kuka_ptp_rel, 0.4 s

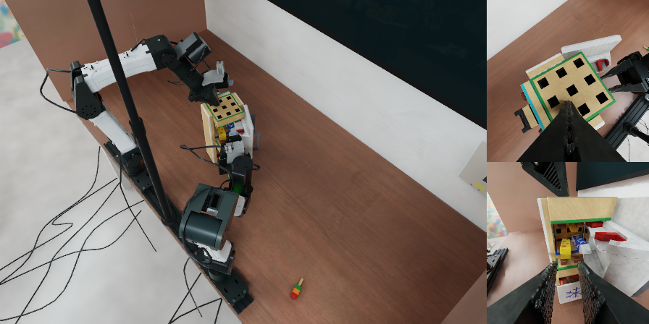R joints 31 79 18 54 -33 -2, 255 14 191, 43 90 -10, 90 -43 -2, 29. L joints -16 77 83 -65 16 23, 294 117 286, 40 -40 -82, -70 -71 0, 0. Camera -168 -549 1070, 38 44 -81, 76 -65 0

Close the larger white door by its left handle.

R: PTP_REL {A1 -0.34, A2 -0.82, A3 -0.20, A4 -0.65, A5 -0.36, A6 -0.06}
R: GRIP(28.8)
